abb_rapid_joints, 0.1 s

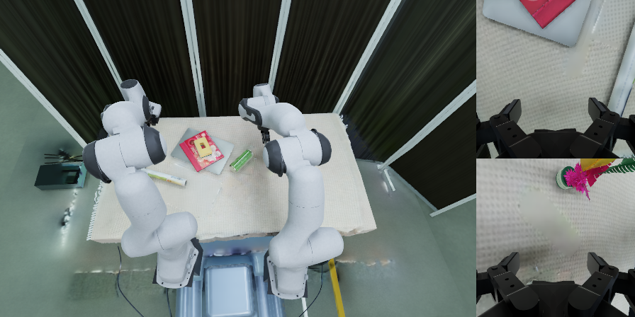R joints 15 38 -2 -90 -3 98 49, 552 -128 101, -46 -18 -87, -86 -15 49, 85. L joints 23 16 -1 -117 0 133 66, 546 473 162, 0 0 -100, -100 -1 0, 85. Camera -190 -17 1230, 50 2 -87, 8 -100 2
T_ROB_R: MoveAbsJ [15.4,37.9,-1.6,-90.0,-2.9,98.5,48.8], vmax, fine, tool0;
T_ROB_R: g_MoveTo 85.0;
T_ROB_L: MoveAbsJ [22.9,15.8,-0.7,-117.3,0.0,133.0,66.4], vmax, fine, tool0;
T_ROB_L: g_MoveTo 84.6;

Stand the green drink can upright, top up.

T_ROB_R: MoveAbsJ [10.2,38.9,2.9,-87.8,4.0,97.9,35.3], vmax, fine, tool0;
T_ROB_R: g_MoveTo 84.9;
T_ROB_L: g_MoveTo 85.0;
